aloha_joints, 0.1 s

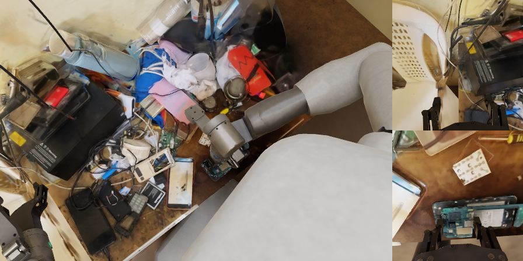R joints 17 45 -65 -112 123 15 -78, 216 -153 29, -1 0 -100, -23 -97 0, 48. L joints 6 23 4 -125 -36 61 17, 463 224 235, 79 -11 -60, -15 -99 -1, 72. Camera 133 38 940, 20 -23 -95, -76 -65 0
[0.104, 0.397, 0.069, -2.174, -0.624, 1.062, 0.293, 1.00, 0.295, 0.792, -1.140, -1.962, 2.143, 0.260, -1.360, 0.67]

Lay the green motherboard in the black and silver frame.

[0.104, 0.397, 0.069, -2.174, -0.624, 1.062, 0.293, 1.00, 0.379, 0.796, -1.235, -1.956, 2.173, 0.226, -1.340, 0.57]
